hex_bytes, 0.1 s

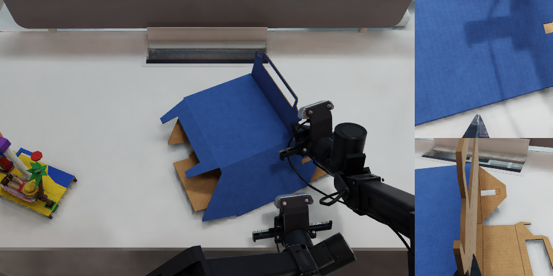R 199 750 504, -40 39 83, 91 7 40, 2. L 168 841 342, -12 42 90, 99 0 14, 0. Camera 867, -1 85 53, 100 1 0

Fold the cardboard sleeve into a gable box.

800800800800800800FFF7F28108198038047F9FFF
